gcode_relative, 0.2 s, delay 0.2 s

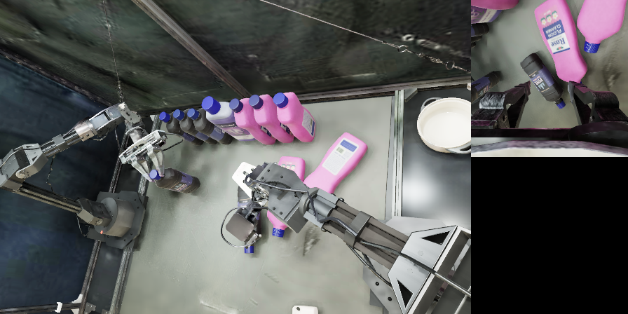R 108 -170 163, 3 46 -89, -45 -79 -43, 54. L 128 168 200, -78 -50 -38, -56 83 4, 26. Camera 0 -500 823, 24 54 -81, 16 -84 -51

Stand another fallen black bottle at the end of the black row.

T1 G91 G1 X-5.5 Y0.7 Z-6.0 A-2.0 B-1.5 C0.9 S54.4
T2 G91 G1 X7.8 Y8.6 Z-0.4 A-0.3 B0.2 C2.8 S0.0
